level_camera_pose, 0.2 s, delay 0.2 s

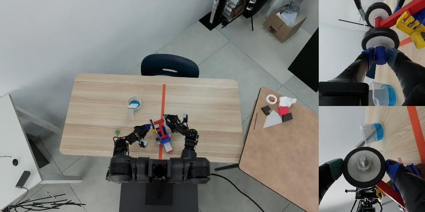R 34 1205 359, -76 26 59, 10 95 -29, 63. L -77 1203 309, 79 8 61, 9 97 -25, 17. Camera 1324, -1 94 35, 100 1 0
R508801340424526559510595471063 L481801327579508561509597475017

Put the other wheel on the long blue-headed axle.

R509801340424526560510595471083 L481801327579508561509597475000
